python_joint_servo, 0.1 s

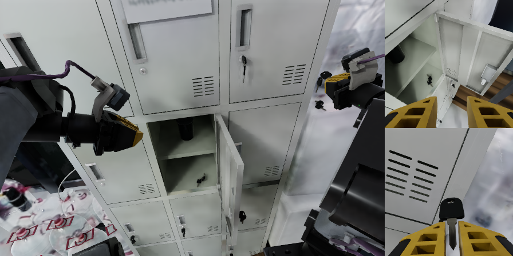R joints -51 62 38 29 -52 -18, 303 -396 529, 100 2 5, 1 -93 37, 7. L joints 17 58 70 -81 57 65, 200 146 509, 43 -75 -51, -87 -50 0, 22. Camera -140 22 727, 83 -2 -56, -9 -99 -10
right.servo_j([-0.891, 1.083, 0.658, 0.501, -0.912, -0.318])
right.gripper.move(0.007)
left.servo_j([0.295, 1.012, 1.221, -1.406, 0.998, 1.137])
left.gripper.move(0.022)

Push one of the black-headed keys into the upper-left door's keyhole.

right.servo_j([-0.864, 1.002, 0.547, 0.785, -1.027, -0.269])
right.gripper.move(0.000)
left.servo_j([0.111, 1.004, 1.257, -1.285, 1.046, 0.959])
